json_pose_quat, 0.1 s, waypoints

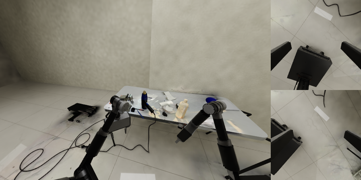R 538 -268 145, 22 18 -96, 65 -76 0, 82. L 559 137 146, 8 4 -100, 42 -91 0, 82. Base. Camera 130 0 696, 90 4 -44, 3 -100 -3
{"right": {"position": [0.538, -0.268, 0.145], "rotation": [0.047, -0.929, -0.342, -0.133], "gripper": 0.082}, "left": {"position": [0.559, 0.137, 0.146], "rotation": [0.011, -0.975, -0.215, -0.045], "gripper": 0.082}, "base": [0.000, 0.000, 0.000]}

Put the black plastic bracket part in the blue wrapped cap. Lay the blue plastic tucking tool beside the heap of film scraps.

{"right": {"position": [0.538, -0.268, 0.146], "rotation": [0.046, -0.929, -0.341, -0.135]}, "left": {"position": [0.558, 0.136, 0.146], "rotation": [0.010, -0.976, -0.215, -0.044]}, "base": [0.005, 0.000, 0.000]}
